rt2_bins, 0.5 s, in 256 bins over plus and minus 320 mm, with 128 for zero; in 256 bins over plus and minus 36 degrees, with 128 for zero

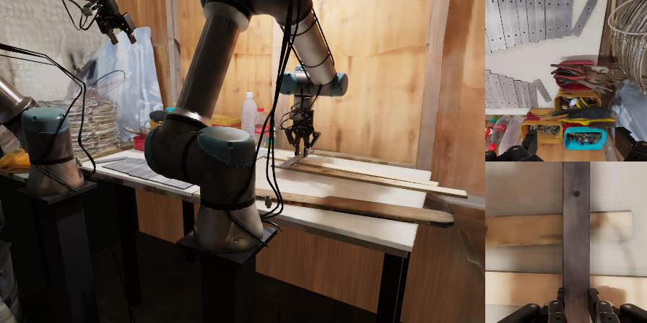R 636 -236 39, 0 0 -100, 5 100 0, 29. L 374 366 438, 49 -1 -87, -1 100 -1, 88. Camera -571 -664 385, 83 47 -29, 49 -87 0

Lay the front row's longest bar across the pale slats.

0 128 128 125 128 128 128 124 128 128 128 128 128 128 0
